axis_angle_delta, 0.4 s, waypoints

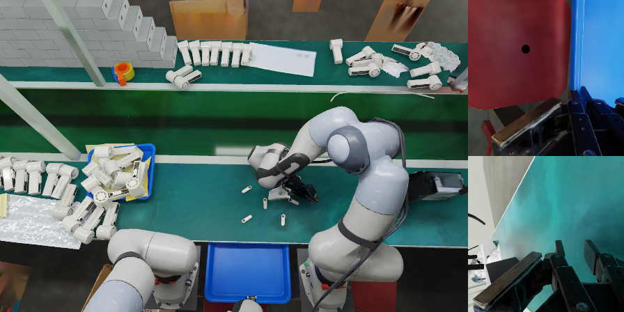R 276 -278 32, -40 -79 -46, 20 41 -89, 29. L -115 -1 -41, 53 12 -84, 85 0 53, 7. Camera -134 43 1208, 46 2 -89, 3 -100 -1

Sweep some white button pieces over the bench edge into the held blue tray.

right position: -1.0 0.0 -1.1; rotation: 0.84 -0.43 -0.34 0.5; gripper: 2.9
left rotation: 0.18 -0.16 0.97 0.5; gripper: 0.0
